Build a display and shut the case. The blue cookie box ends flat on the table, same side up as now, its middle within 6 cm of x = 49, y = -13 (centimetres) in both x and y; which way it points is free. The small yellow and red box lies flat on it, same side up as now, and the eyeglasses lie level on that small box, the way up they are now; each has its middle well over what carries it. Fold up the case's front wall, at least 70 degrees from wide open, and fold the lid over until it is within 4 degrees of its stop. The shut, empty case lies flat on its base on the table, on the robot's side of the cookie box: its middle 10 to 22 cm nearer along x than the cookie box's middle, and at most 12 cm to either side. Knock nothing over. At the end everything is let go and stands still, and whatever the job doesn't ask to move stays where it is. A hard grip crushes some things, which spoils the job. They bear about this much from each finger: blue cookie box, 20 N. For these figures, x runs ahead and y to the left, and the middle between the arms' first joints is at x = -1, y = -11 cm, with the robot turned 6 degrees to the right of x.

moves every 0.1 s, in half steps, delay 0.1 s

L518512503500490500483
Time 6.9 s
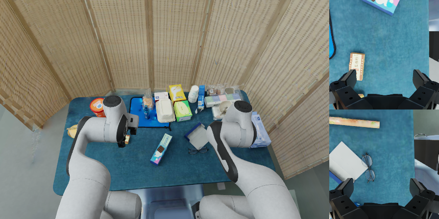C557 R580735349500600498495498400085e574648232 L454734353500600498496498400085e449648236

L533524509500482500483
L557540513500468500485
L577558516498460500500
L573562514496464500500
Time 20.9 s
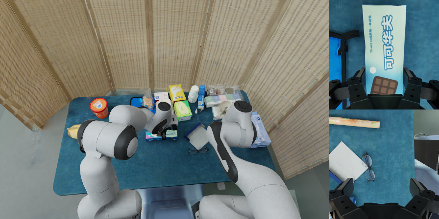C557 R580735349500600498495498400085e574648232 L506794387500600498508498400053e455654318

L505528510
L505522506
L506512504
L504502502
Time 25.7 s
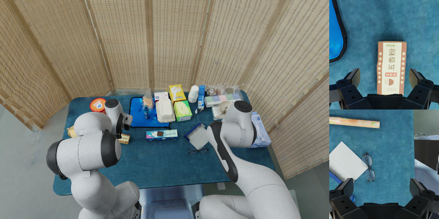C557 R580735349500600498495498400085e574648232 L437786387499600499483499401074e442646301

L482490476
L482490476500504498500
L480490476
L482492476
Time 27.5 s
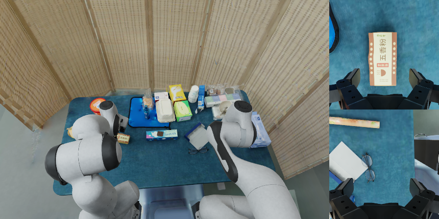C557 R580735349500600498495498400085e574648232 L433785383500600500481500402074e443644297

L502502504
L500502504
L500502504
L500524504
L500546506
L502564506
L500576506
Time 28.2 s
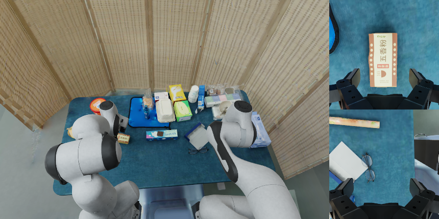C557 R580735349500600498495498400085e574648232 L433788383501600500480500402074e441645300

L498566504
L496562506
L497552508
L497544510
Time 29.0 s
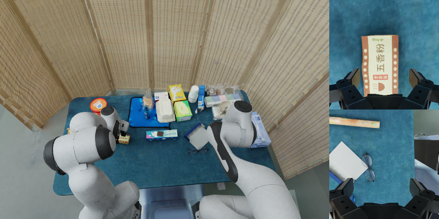C557 R580735349500600498495498400085e574648232 L433798382502600499480500402074e436649307

L497534514
L499536514
L499530514
L499526514
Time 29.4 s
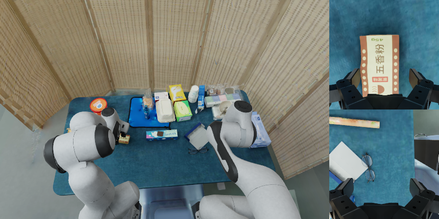C557 R580735349500600498495498400085e574648232 L433800382502600499480500402074e435650309

L497520514
L497516514
L497516514
L497516514
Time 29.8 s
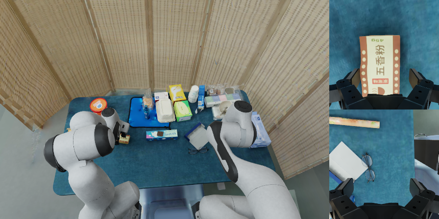C557 R580735349500600498495498400085e574648232 L433801383501600499481500402074e435651310

L499514512
L499512510
L500506506
hold
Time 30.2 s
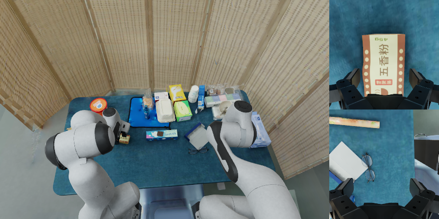C557 R580735349500600498495498400085e574648232 L433803384500600499481499402074e434652312

hold
L498494498
L500494496
L500496496
L500496496
L500496496
L500496496
L500496496
L500496496
L500496496500500502472
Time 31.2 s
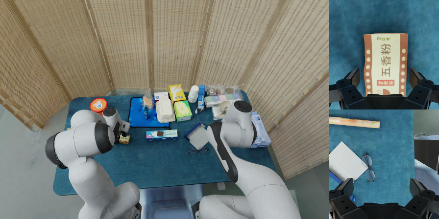C557 R580735349500600498495498400085e574648232 L433803384500600499481499402074e434652312

L500496496500500502472
L500496496500500500474
L500496496500500500489
L500500494500500500494
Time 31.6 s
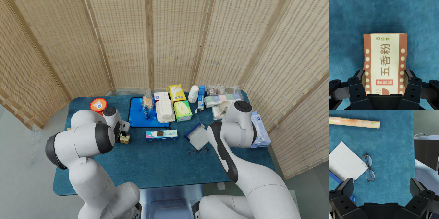C557 R580735349500600498495498400085e574648232 L433803385500600500481500402052e434652312

L500500494500500500494
L498500496500500500494
hold
hold
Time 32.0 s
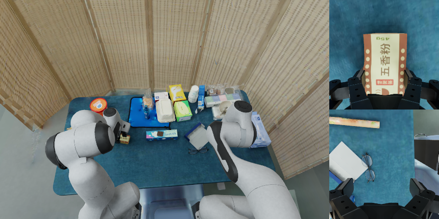C557 R580735349500600498495498400085e574648232 L433802384500600500481500402052e435651310

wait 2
L500478500
L500456500
L500428498
L502406496
L503404492
L503412490
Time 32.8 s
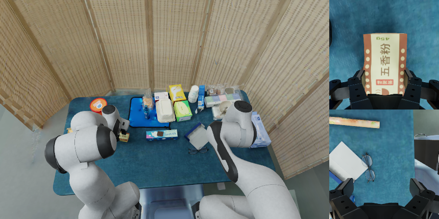C557 R580735349500600498495498400085e574648232 L432793385499600501483500402052e438648305

L505442488
L507470489496504496490
L509492489496504496490
L509502493496504494490
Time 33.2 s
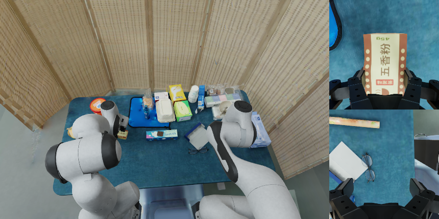C557 R580735349500600498495498400085e574648232 L432785385497600501483501402052e443645299

L508504495496504494490
L508502499496504494490
L506502498496504496490
L504502502
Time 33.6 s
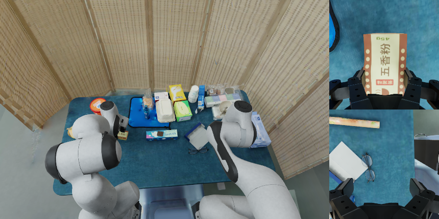C557 R580735349500600498495498400085e574648232 L433786383499600500481500402052e443644298

L504500504
L502500506
L502500506
L499500508
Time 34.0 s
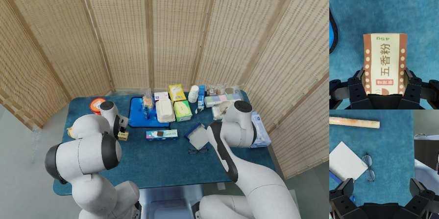C557 R580735349500600498495498400085e574648232 L433786383500600499481499402052e443644298

L499500508
L500500506
L500502504
L502504502
L502504502
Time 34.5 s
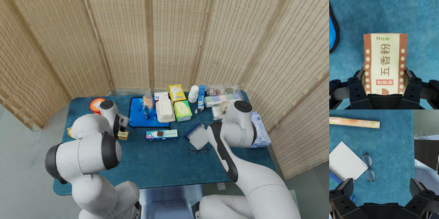C557 R580735349500600498495498400085e574648232 L433785384499600499481499402052e443644298

L502504500
L530504502500496498490
L558504505500494498490
L586504507500490500490
L602502506500486500490
L610500507502484502490
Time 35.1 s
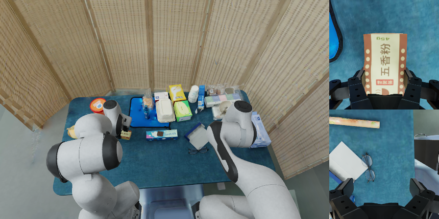C557 R580735349500600498495498400085e574648232 L442786385501600499482499402052e444645299

L582500505502488502490
L578500504502488502490
L576500506502486502490
L584500507502484502490
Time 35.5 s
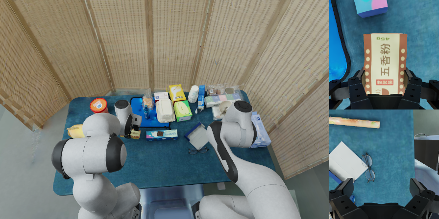C557 R580735349500600498495498400085e574648232 L455785385501600499487499401052e447645299

L572502508500486502490
L578502506500488502490
L580504508500488502490
L588504509500486504490
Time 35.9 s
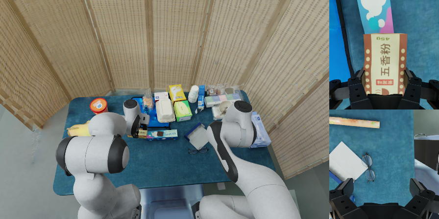C557 R580735349500600498495498400085e574648232 L467785386502600499492499400052e449645301

L572504508500488504490
L576504508502488504490
L578504508502488504490
L584504509502488506490
